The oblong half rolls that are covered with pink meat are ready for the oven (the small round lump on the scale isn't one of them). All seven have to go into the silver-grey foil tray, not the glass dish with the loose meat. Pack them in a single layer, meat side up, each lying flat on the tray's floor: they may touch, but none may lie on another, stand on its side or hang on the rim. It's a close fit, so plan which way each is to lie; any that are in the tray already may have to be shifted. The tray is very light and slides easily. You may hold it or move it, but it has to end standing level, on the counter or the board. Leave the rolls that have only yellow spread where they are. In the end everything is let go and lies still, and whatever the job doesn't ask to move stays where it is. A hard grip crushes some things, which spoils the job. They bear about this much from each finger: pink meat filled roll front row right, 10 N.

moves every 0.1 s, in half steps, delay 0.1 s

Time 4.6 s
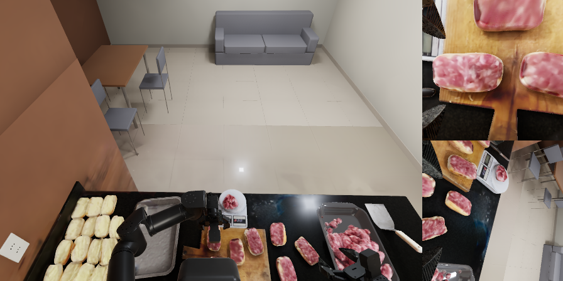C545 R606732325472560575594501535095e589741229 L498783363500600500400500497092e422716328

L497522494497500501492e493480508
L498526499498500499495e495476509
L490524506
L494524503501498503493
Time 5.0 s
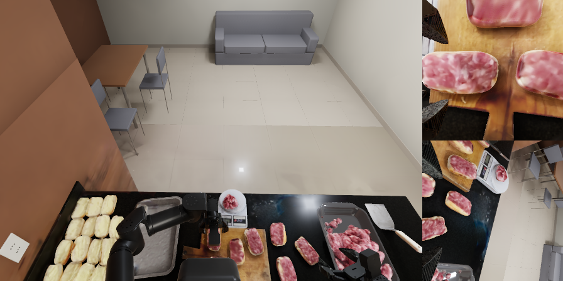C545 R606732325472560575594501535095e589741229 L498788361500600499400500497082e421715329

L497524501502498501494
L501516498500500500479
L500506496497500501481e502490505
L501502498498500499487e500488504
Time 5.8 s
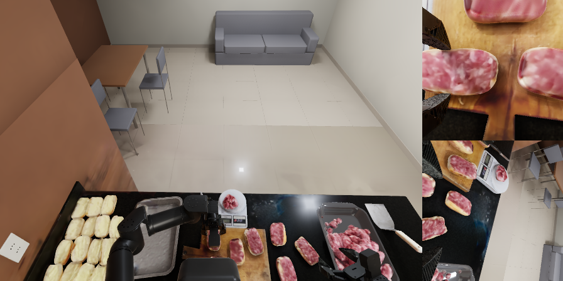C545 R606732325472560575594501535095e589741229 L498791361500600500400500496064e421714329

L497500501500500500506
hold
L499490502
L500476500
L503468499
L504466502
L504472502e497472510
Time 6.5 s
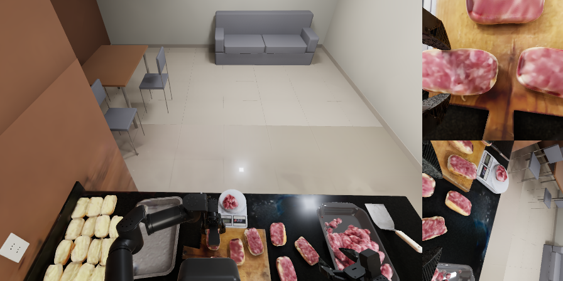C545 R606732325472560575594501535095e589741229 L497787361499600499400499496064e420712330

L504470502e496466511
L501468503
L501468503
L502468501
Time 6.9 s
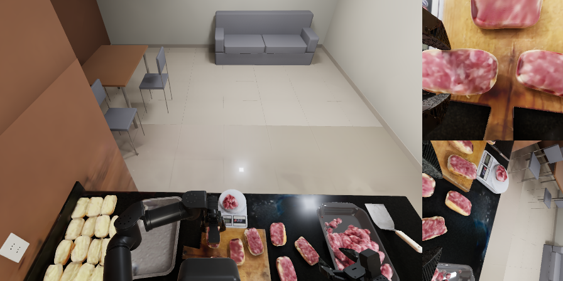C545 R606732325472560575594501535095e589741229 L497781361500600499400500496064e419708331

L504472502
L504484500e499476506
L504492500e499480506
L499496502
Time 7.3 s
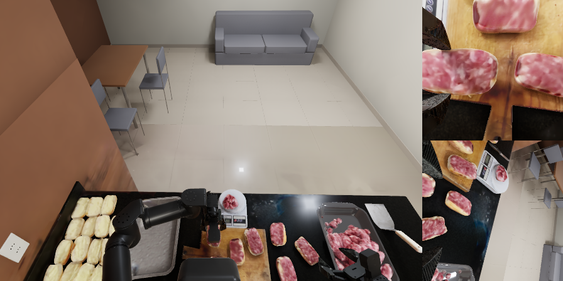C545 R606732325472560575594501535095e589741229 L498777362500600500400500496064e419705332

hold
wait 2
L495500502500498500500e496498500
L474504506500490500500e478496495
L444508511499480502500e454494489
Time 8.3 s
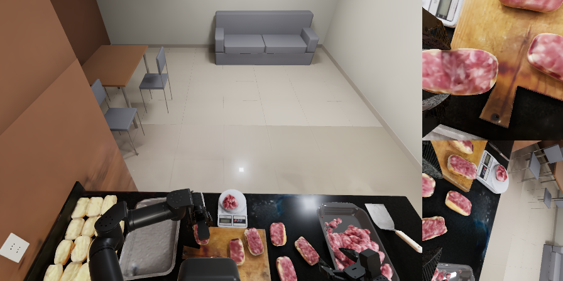C545 R606732325472560575594501535095e589741229 L474780364499600499406499467064e400701324

L351510481500446500500e391476425
L345508468499442502500e392474409
L347506451499442502500e401474398
L353504440502440501500e410472385
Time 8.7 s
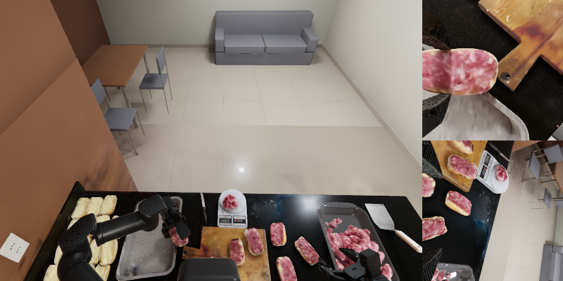C545 R606732325472560575594501535095e589741229 L447782360500600498424499435064e381696310

L366502427500440500500e423474378
L379498421500444500500e439476378
L396496419500448500500e452480378
L415496417500450500500e466484386
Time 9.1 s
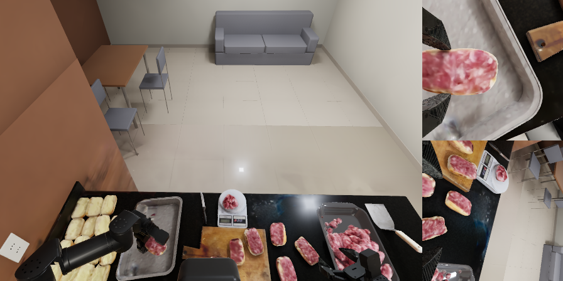C545 R606732325472560575594501535095e589741229 L420782345500600499459499409064e366691286

L435496423503456499500e479484400
L449496434500466500500e487488415
L466496450500476500500e495494438
L485496474501486498500e498498462
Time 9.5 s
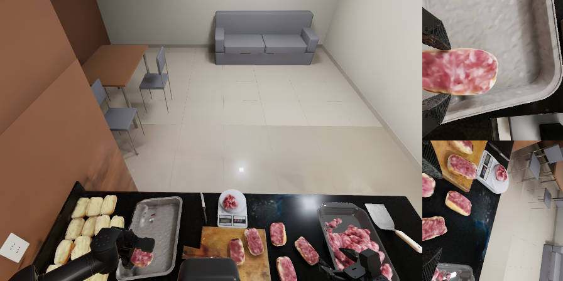C545 R606732325472560575594501535095e589741229 L406781330500600499489499401064e362689266

L496496491e499498486
hold
hold
hold
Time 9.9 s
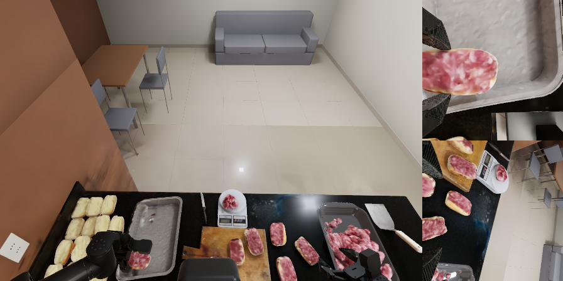C545 R606732325472560575594501535095e589741229 L405781328501600499491500400064e361688263

hold
L500510500
L500520500
L499528497
L499532497
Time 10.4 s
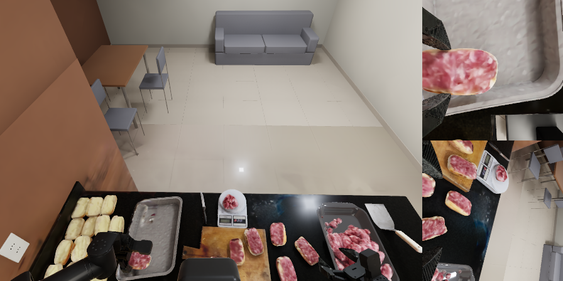C545 R606732325472560575594501535095e589741229 L405783329501600500491501400064e361688264

L499532497
L500532496
L500532496
L500528496
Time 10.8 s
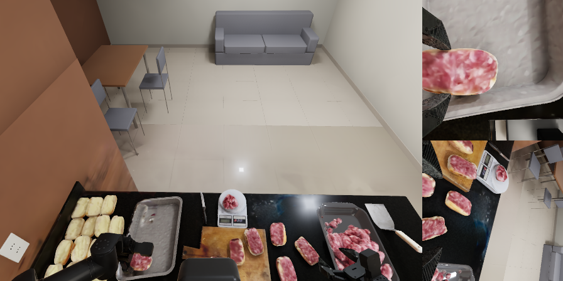C545 R606732325472560575594501535094e589741229 L405789329501600501491501400064e362689266

L499524497
L499522497
L499518497
L499514497
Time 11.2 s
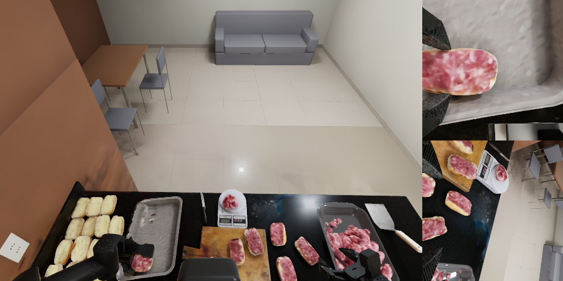C545 R606732325472560575594501535094e589741229 L405793329501600500492500400064e362690268

L501508498499502502514
L501504498499502502511
L501502498500500500508
L499502497
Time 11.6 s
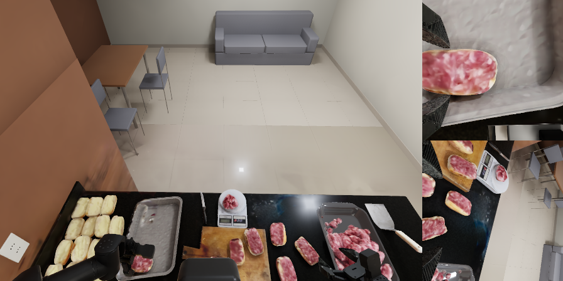C545 R606732325472560575594501535094e589741229 L405794329500600500491500400073e362690269

L500502496
hold
hold
L500498500
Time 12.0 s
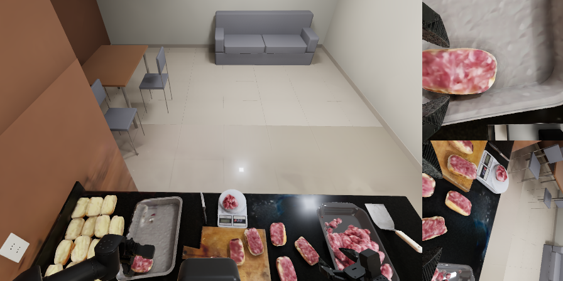C545 R606732325472560575594501535094e589741229 L405795329501600500491500400074e362690268

L500496500
L499484502
L499472502
L499466506
L501468507
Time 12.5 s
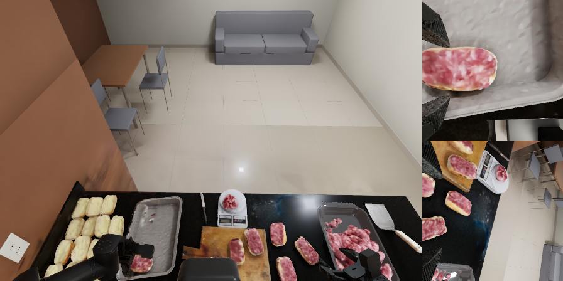C545 R606732325472560575594501535094e589741229 L405791328501600499491499400074e362690267

L501470507
L499476506502500501511
L499480506502500501511
L499488506502500501509
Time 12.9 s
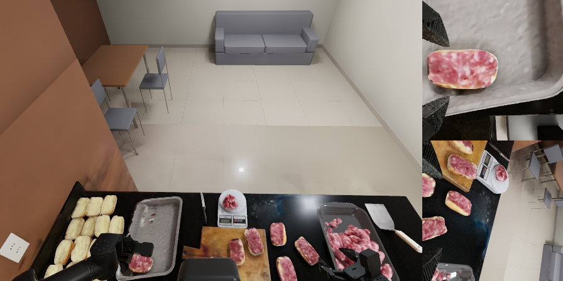C545 R606732325472560575594501535094e589741229 L405787328500600499491499400079e362689265

L499494506
L500498504
L501498503
L501498503
L501498503
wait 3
L507500504499504497500e500500504
L526500512499514497500e502504522
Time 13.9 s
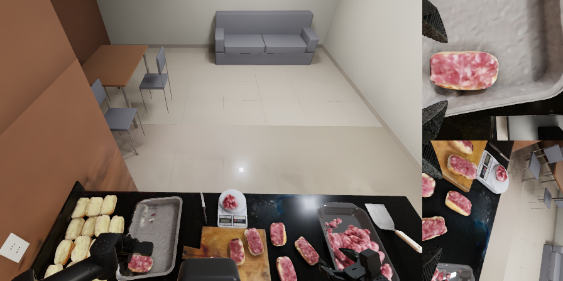C545 R606732325472560575594501535094e589741229 L405785329500600500491500400086e362689266

L549504522498526499500e505508549
L578506529497538496500e512514575
L602506530496550495500e519516590
L619504528495558497500e530520608
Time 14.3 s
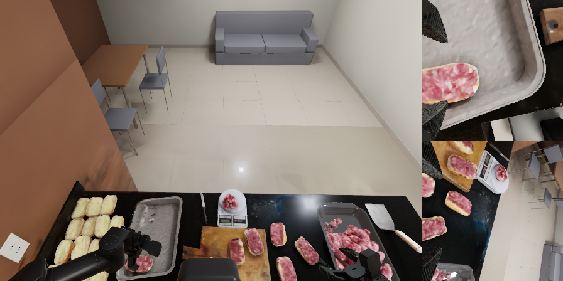C545 R606732325472560575594501535094e589741229 L421786334503600498464499407086e365691280

L633504523497564496500e544522615
L645502513497568496500e559524618
L651500498496572498500e574526620
L654498488499574497500e586528613
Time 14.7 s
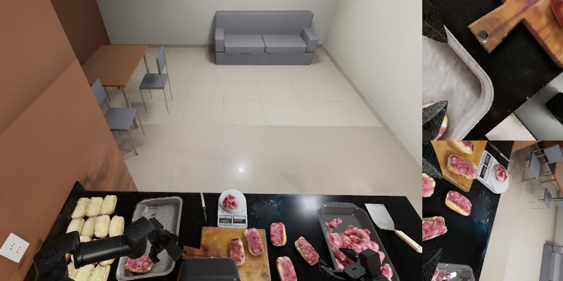C545 R606732325472560575594501535094e589741229 L446786337503600495428498430086e374695300

L651496478501574498500e597528603
L643492466502570501500e603526590
L633490461503566499500e607522576
L619490458505560498500e602518560
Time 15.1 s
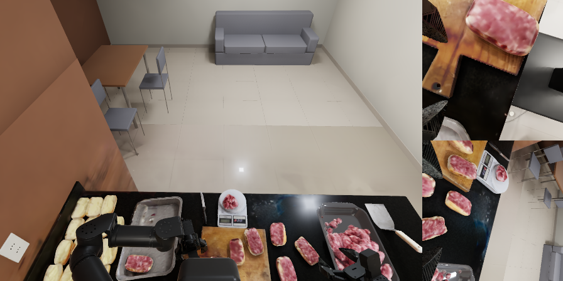C545 R606732325472560575594501535094e589741229 L480784331500600495402500482086e395701321

L600490459504550500500e593516546
L581490460504542500500e579514534
L560492473504530500500e559510521
L535496482500518500500e534506512
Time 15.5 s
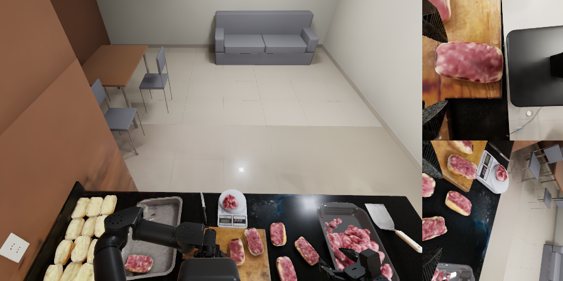C545 R606732325472560575594501535094e589741229 L496782324500600499401500511086e410703329

L513500493500508500500e511504504
hold
hold
hold
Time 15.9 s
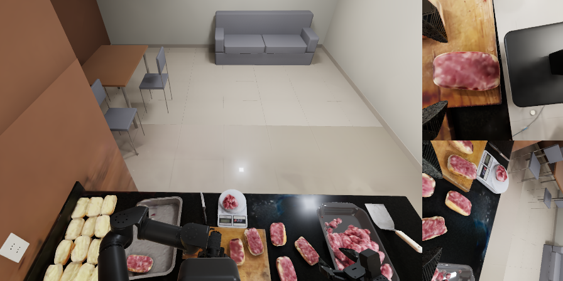C545 R606732325472560575594501535094e589741229 L499781323500600500401500517086e414704330

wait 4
L500512500
L499524497
L497522496
L497522496
L498524499
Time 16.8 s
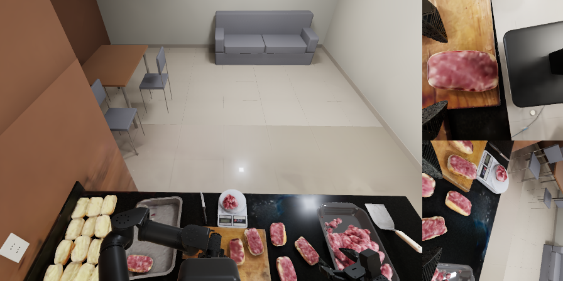C545 R606732325472560575594501535094e589741229 L499785323500600500401500517086e414705330

L497522496
L499520497500500500490e504496502
L498520499500500500490e504496502
L496518503500500500492
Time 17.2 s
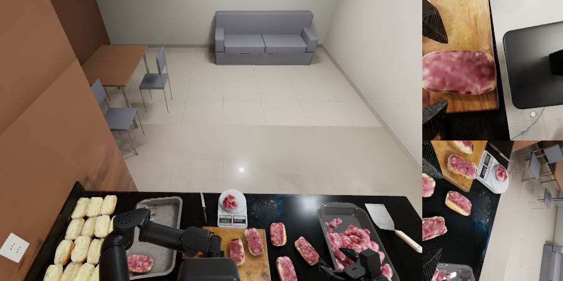C545 R606732325472560575594501535094e589741229 L499789322500600500401500517082e415706330

L499512502
L497506501499498502485
L497502501499498502485
L498502499500500500489
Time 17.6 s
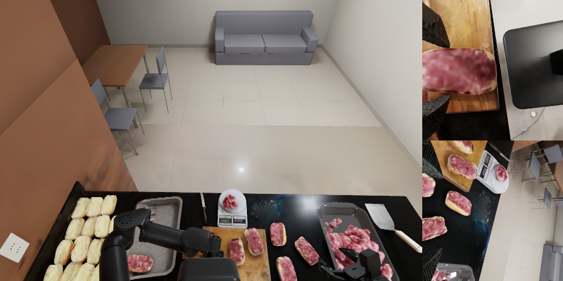C545 R606732325472560575594501535094e589741229 L499791322500600500401500517070e415706330

L500502500500500500495
L500490500
L497478501
L499468502500500500506
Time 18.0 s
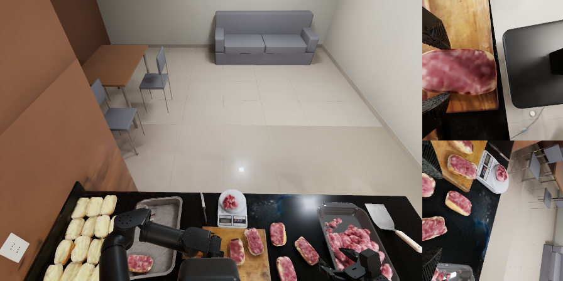C545 R606732325472560575594501535094e589741229 L498789322499600499401500517065e415706330

L502466505
L503466504
L503478504
L503492504
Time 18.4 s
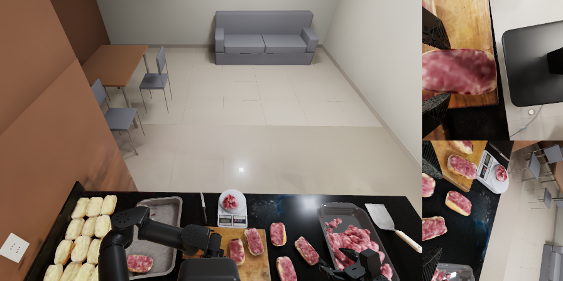C545 R606732325472560575594501535094e589741229 L498784322499600499401500517065e414704331

hold
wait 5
L500498513501494498500e496500498
L495498547503476499500e489502496
L485498594503452499500e480504491
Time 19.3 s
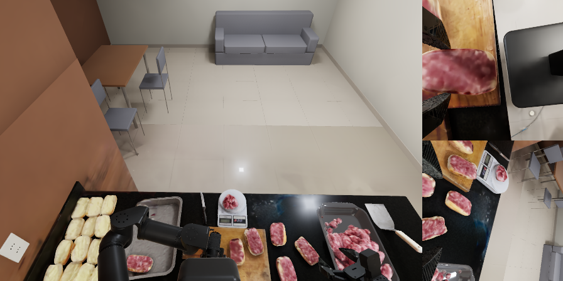C545 R606732325472560575594501535094e589741229 L498783326500600500400500510065e413704330

L465498636501430498500e468506487
L436498668502412496500e459506482
L400496684504398497500e455508478
L360496686501388498500e453508474
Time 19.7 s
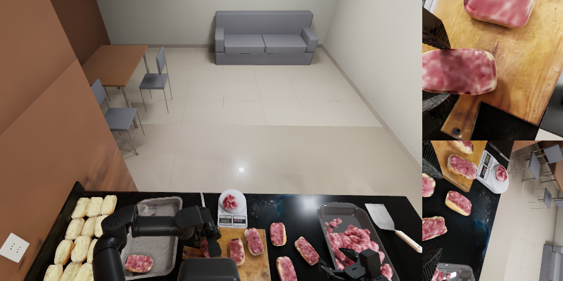C545 R606732325472560575594501535094e589741229 L489783354501600502409502459065e407704328

L321496669499384497500e452506471
L289498645498384499500e450504471
L276498610498386499500e453502470
L276498572498394499500e457502470
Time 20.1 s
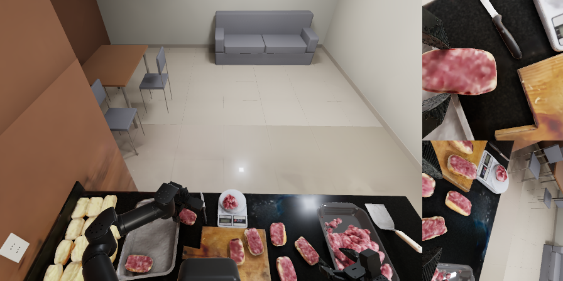C545 R606732325472560575594501535094e589741229 L451781387500600502470502405065e397705322

L293498538496406498500e461500472
L325500512496422498500e468500476
L368500499498442499500e477500480
L425502496498466499500e488500489
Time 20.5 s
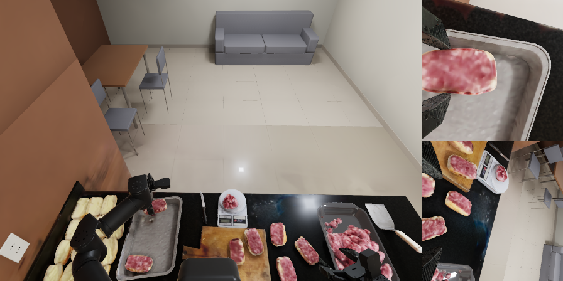C545 R606732325472560575594501535094e589741229 L412781394500600501533501405065e390705317

L472502496498486499500e497500496
L496502498
hold
hold
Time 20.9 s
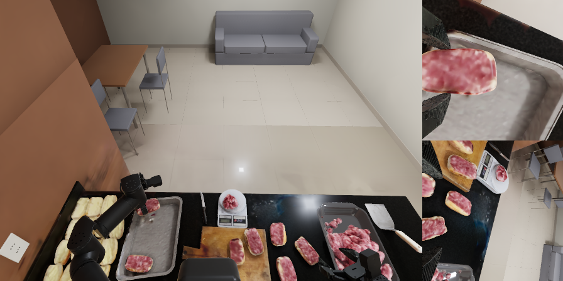C545 R606732325472560575594501535094e589741229 L405781394501600500542500409065e389705316

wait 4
L499510502
L500520504
L500528504
L501530503
L500530500
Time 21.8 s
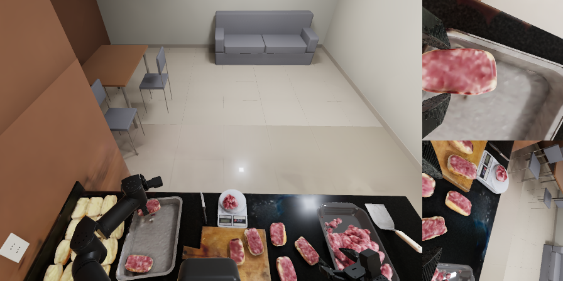C545 R606732325472560575594501535094e589741229 L405785395501600500543500410065e390707316

L501530498
L501528498
L500524500
L500520500
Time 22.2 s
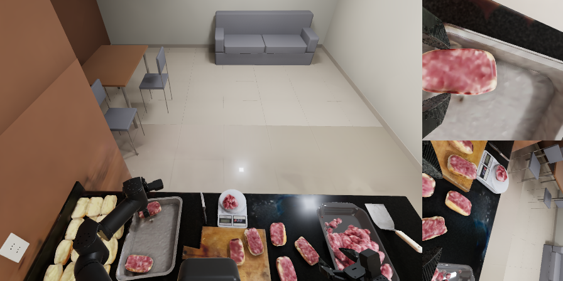C545 R606732325472560575594501535094e589741229 L405791394501600500543500410065e391709316

L500520500
L500516500
L500512500
L501506503502502501514
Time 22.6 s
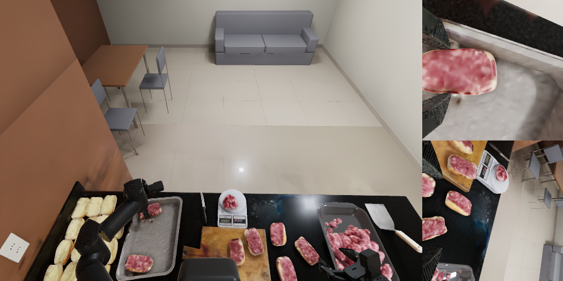C545 R606732325472560575594501535094e589741229 L405794394501600500543499410065e392711316

L502502501500502500509
L502500501500502500506
hold
hold
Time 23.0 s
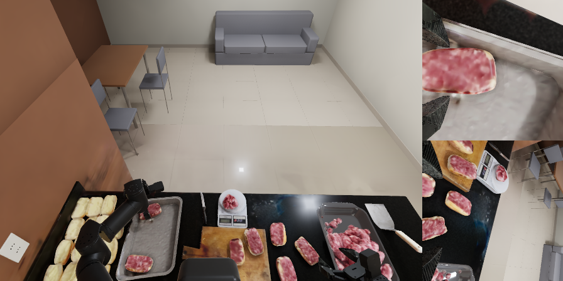C545 R606732325472560575594501535094e589741229 L405795394501600500542500409074e392711316

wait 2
L499496502
L500494500
L500484500
L496476498
L496470500
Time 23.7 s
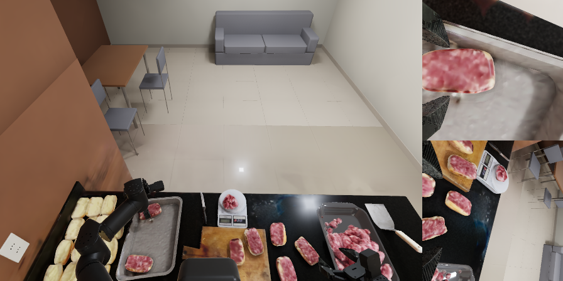C545 R606732325472560575594501535094e589741229 L405793395501600500542500409074e392710316

L498470499
L498476499
L496482498500500500507
L496484498500500500507
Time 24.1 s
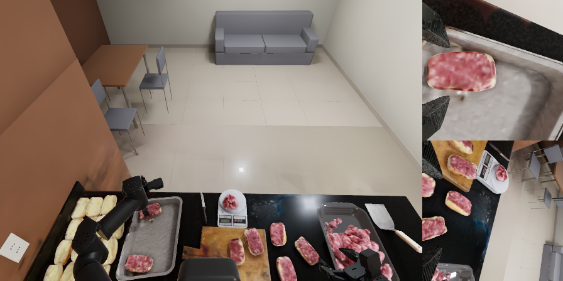C545 R606732325472560575594501535094e589741229 L405787395501600500542500409075e390708316

L496490498500500500506
hold
hold
hold
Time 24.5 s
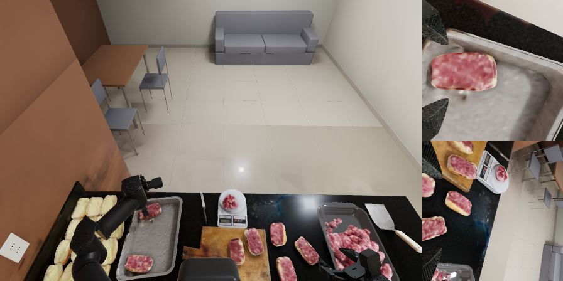C545 R606732325472560575594501535094e589741229 L405785395501600500541500409081e390707316

hold
L515502501500504500500e504502505
L561504508501520498500e519502515
L627502517500544496500e538504527
L687500513501566494500e556504540
L728496499503580495500e571502545
